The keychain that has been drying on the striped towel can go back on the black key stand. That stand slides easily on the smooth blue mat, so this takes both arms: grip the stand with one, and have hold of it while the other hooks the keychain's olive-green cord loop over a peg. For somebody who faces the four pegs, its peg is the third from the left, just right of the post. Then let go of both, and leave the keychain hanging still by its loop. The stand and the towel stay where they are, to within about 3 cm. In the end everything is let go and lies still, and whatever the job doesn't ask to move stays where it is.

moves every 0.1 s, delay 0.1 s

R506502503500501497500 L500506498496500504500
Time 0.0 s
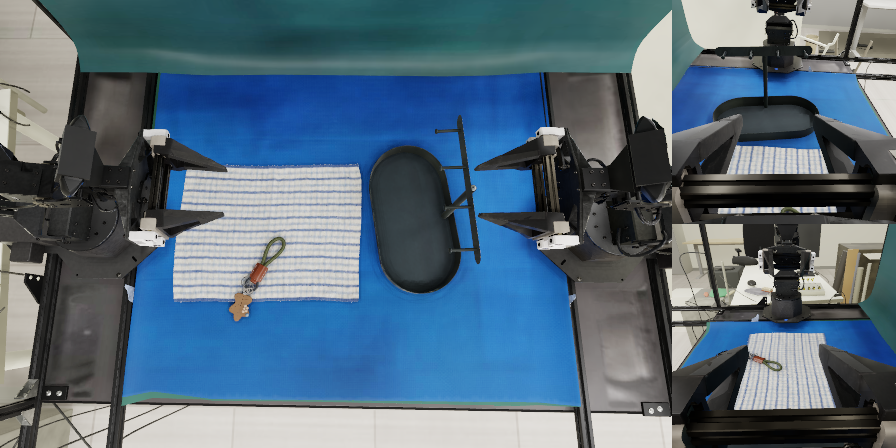C577 R544624291400501500500500600058 L457629293599512500500496400059

R511505506500502493500 L501512495492501509500
R517508510499504490500 L501519492489501514500
R520508512499505488500 L502519491487500516500
R521508513499506487500 L503517491486499516500
R522506513499507487500 L503518491486499517500
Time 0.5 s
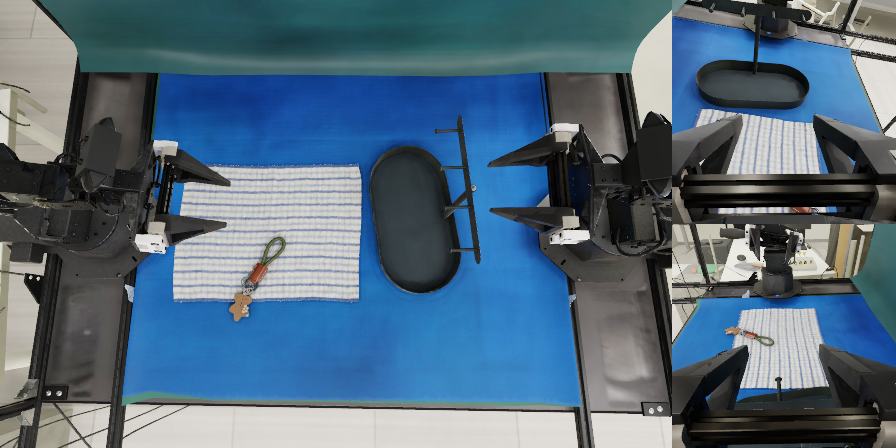C577 R549628294401513503503499600058 L457637291596527497501483401059

R519511511498506487500 L504517491487498517500
R516515510498505488500 L504517490487497517500
R511521507499504490500 L504517490489496517495
R507525505499503492500 L504517490490496517495
R504534502499501492500 L504517491491496517500
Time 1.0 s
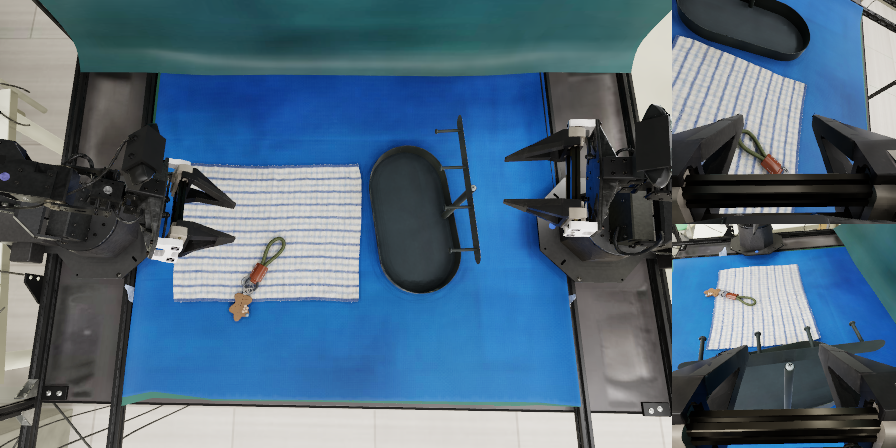C577 R558637299406533511512500599058 L457649286584554492516462409056

R501539500499500492500 L504517491491495517500
R499542500499500492494 L504517491491494517500
R499543500499500493494 L504517490492494517500
R499541500499500493495 L504517491493493517495
R499539500499500493500 L504517491494492517495
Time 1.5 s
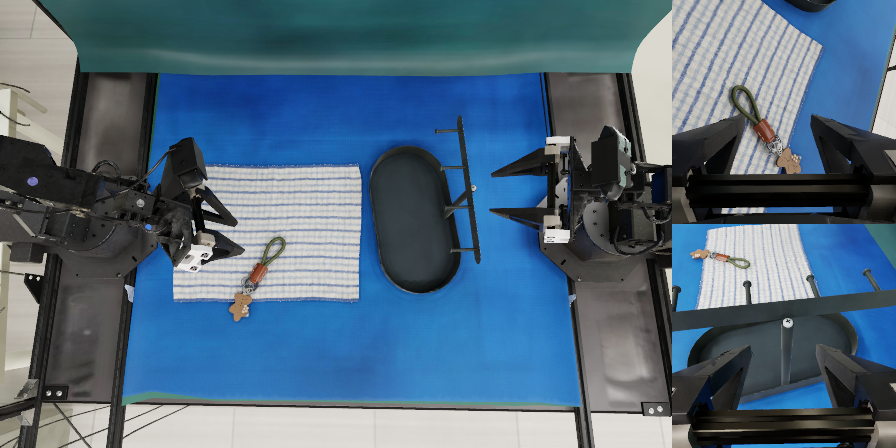C577 R559654299411544511512500599053 L457660283566575490536457417054

R499534500499501494500 L504517491495491517500
R500530501499501495500 L505517490495492517500
R500518501 L505517491496491517500
R500508500 L505516491497490516500
R499503500 L505516490498490516500
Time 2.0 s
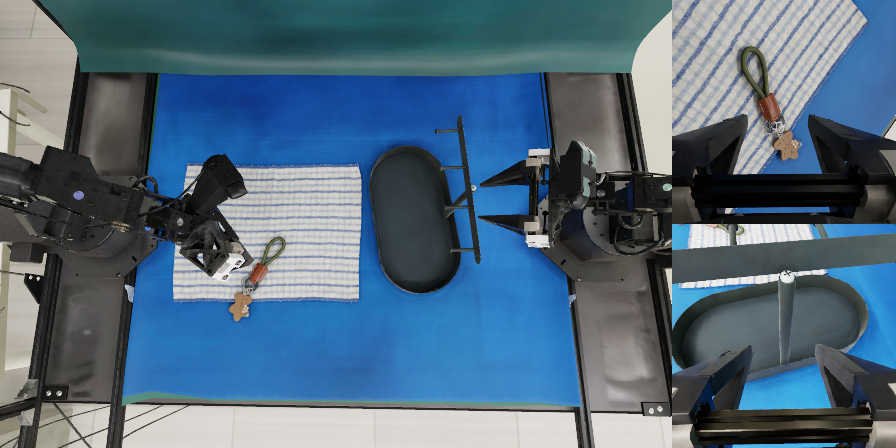C577 R559665299414550511512500599052 L457670279543590491560464429050

R500502500 L504517491499490516500
L504518491499490516494
L504517491500490515494
L505509494500493510500
L504506494501494508500
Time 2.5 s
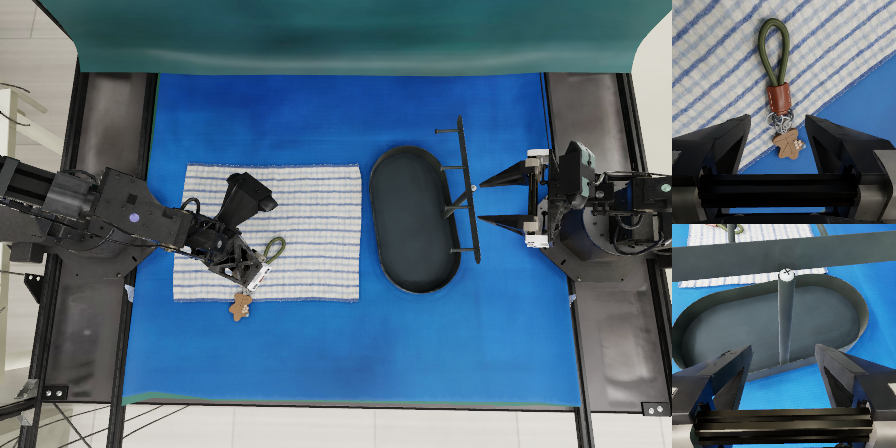C577 R559666299414550511513500599052 L457680275519598495578482440045

L505506495501494508500
L504506494501494507500
L504504496501495506500
L504502496501496504500
L504502497501496504500
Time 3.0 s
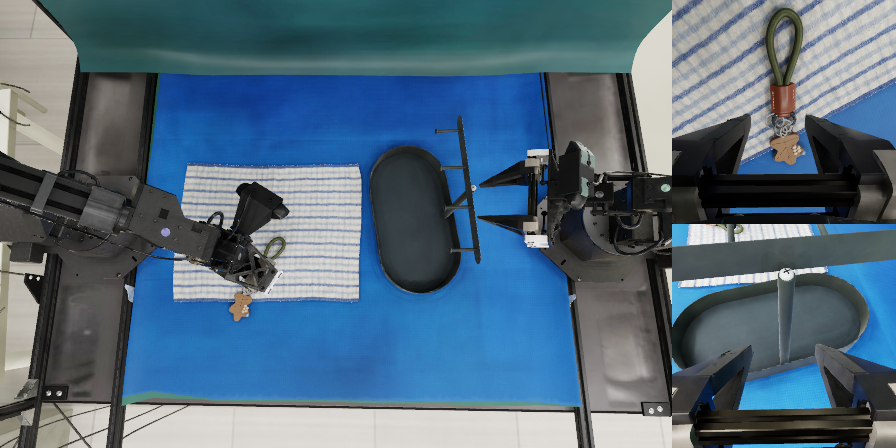C577 R559666299414550511513500599052 L457684273507600497585493447045

L504502496501496504500
L504502497502496504500
L504500497501497503500
L504497498
L504495500
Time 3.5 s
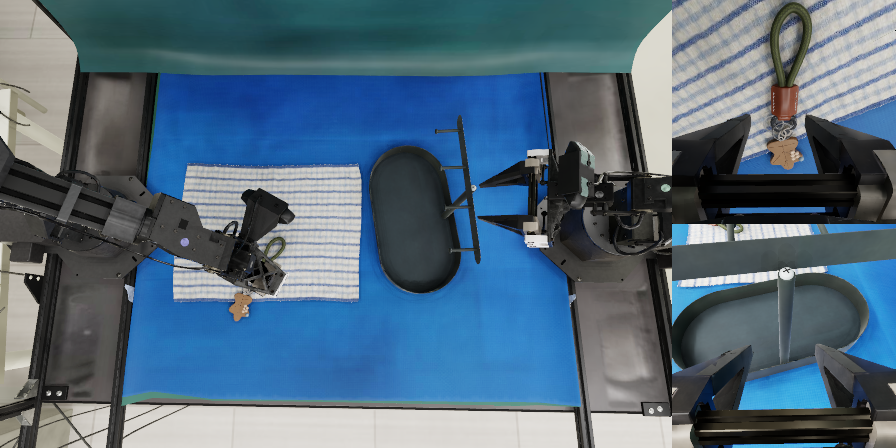C577 R559666299414550511513500599052 L457688272499600500588501453045

L505494499
L504495499
L503495499
L502496500
L501497500
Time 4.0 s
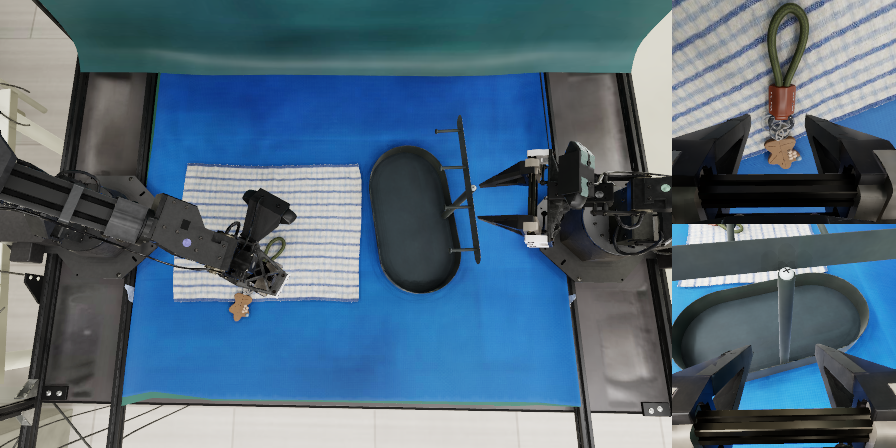C577 R559666299414550511513500599052 L457687272498600500588501453045

L501498500
L501498500
hold
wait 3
R495506501 L501506500
R490510502 L501512500
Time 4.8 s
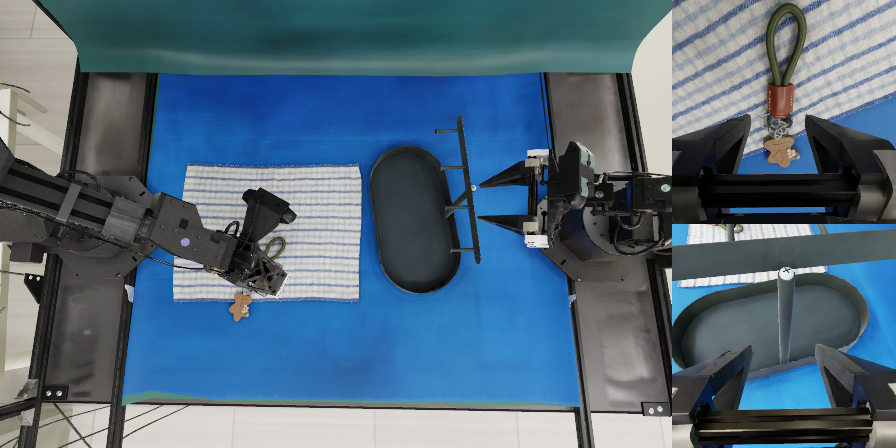C577 R558666300414550511513500599052 L458687272499600500588500453045

R486516503500501500492 L501518500500501500500
R486516503500501500492 L499521501
R489512503500501501495 L496518502
R490508502500501501492 L494516502501501503500
R490507501501500501493 L492514502501501503500
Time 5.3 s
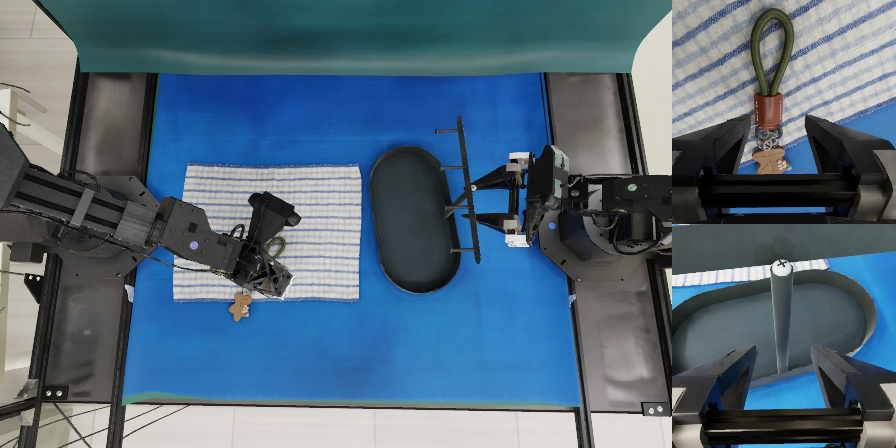C577 R553672301415551512514501599044 L460691271502600499588498453045

R490505501 L492514502501501503500
R489502500 L492513502501501503500
R491498500 L492511502501501503500
R491497500500499502494 L492511502501501503495
R491497500500500502494 L492511502501501503495
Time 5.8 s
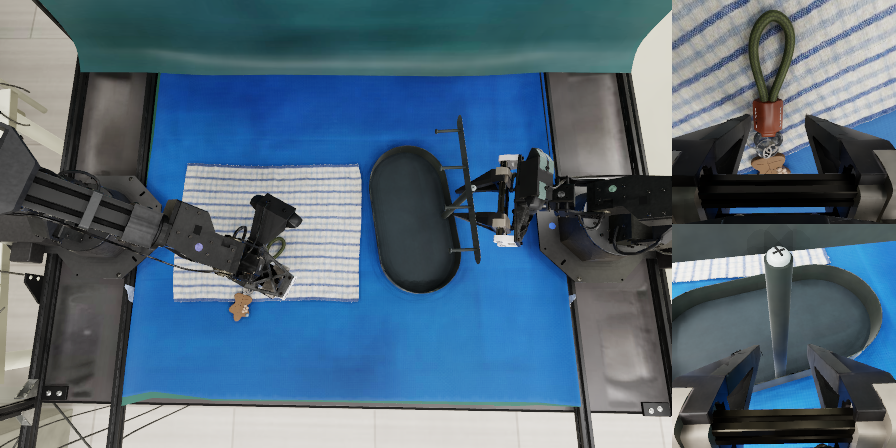C577 R551676301415552512514500599038 L460693271502600499588498453044

R489498501 L492512502501501503500
R489497501 L492511503501501503500
R492495499 L492510503501501503500
R495494499 L492508502
R496494499 L492507502
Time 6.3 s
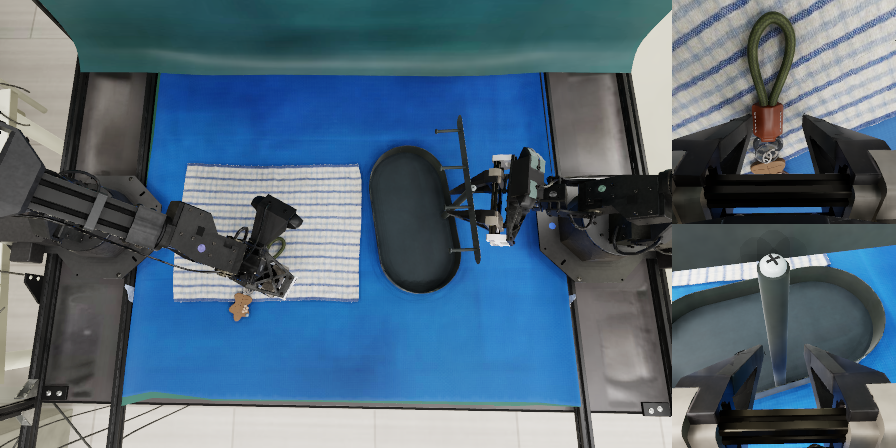C577 R549677302416552513515501599033 L460695271502600499588498453040

R496494498 L492507502
R496494499 L492507502
R496495499 L494505502
R498496499 L496503500
R499498499 L498502500
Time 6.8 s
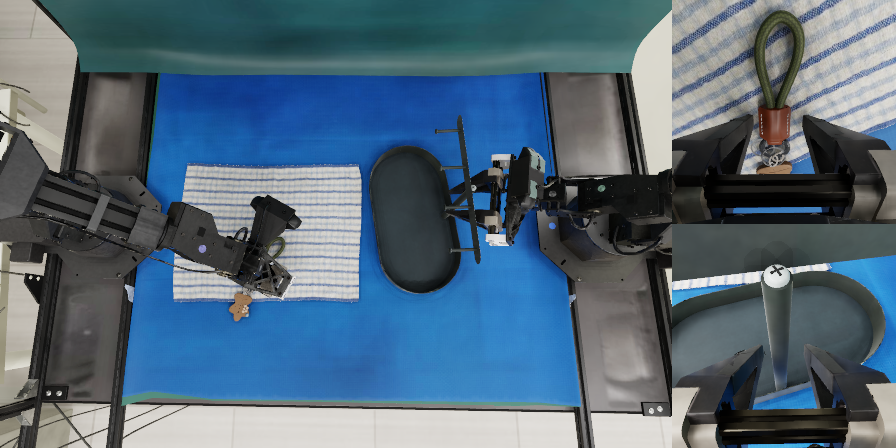C577 R548676302415551513515500599033 L459696272500600500588500452040

hold
hold
hold
hold
R500501500500500500467 L500500500500500500472
R500500500500500500467 L500499500500500500472
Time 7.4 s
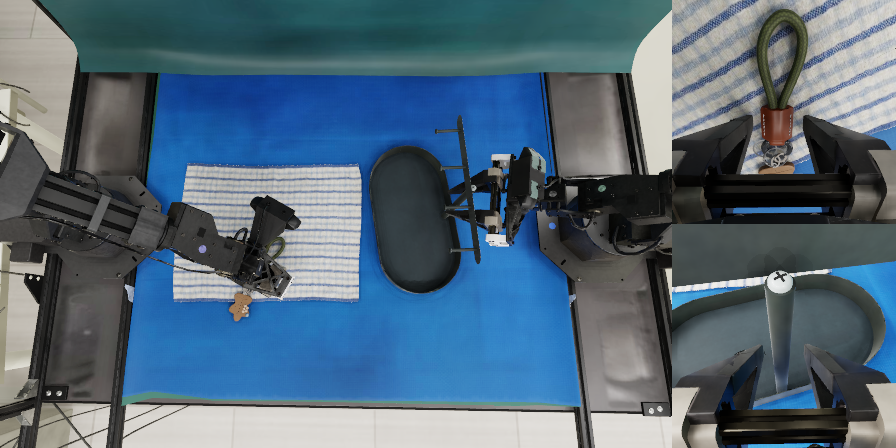C577 R547676302415550512514500599027 L458696272499600500588501452035

R500500500500500500481 L500499500500499500484
R500501500500500500492 L500500500500499500492
R500501500500500500492 L501500500500500500492
R501501500500500500492 L500500500500500500492
hold
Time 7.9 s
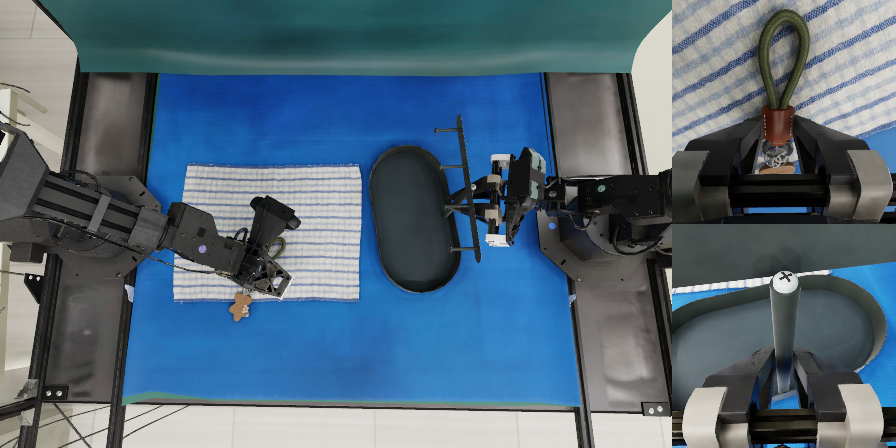C577 R547676302414550512514500599009 L458696272499600500588501452021

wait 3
L501490500499503496490
L503480501498507492490
L509469502497510486490
L513464504497512483490
L519465507497512481490
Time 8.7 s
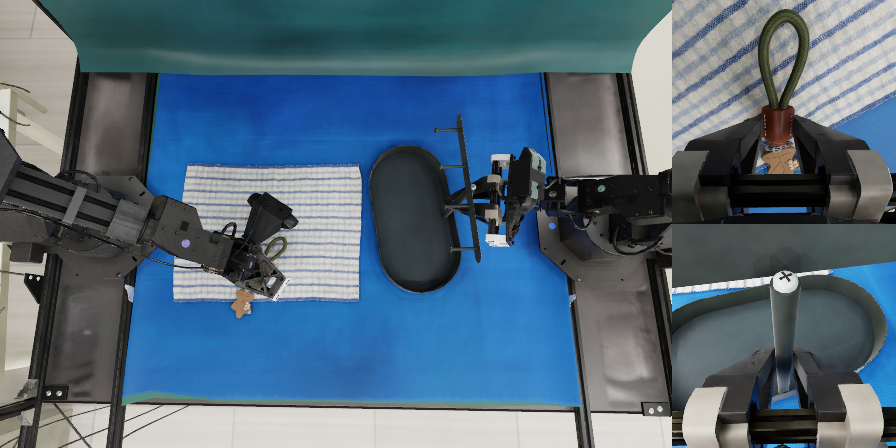C577 R547676302414550512514500599009 L460690271509600498582491444021

L524467511498511481490
L526470513499509480490
L528469513500509480490
L528468513502509479490
L528468513503509479490
